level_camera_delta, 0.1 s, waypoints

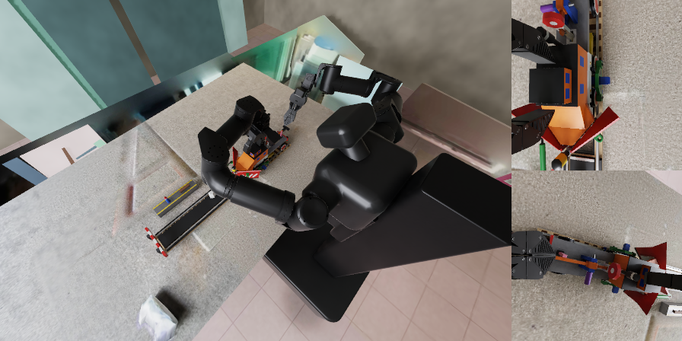R 166 818 811, -36 87 -35, -84 -13 53, 0. L -19 814 632, -11 98 13, -72 1 -70, 70. Camera 996, -1 85 52, 100 1 0

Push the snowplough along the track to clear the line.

R499500500499500500500 L499512501500500500499
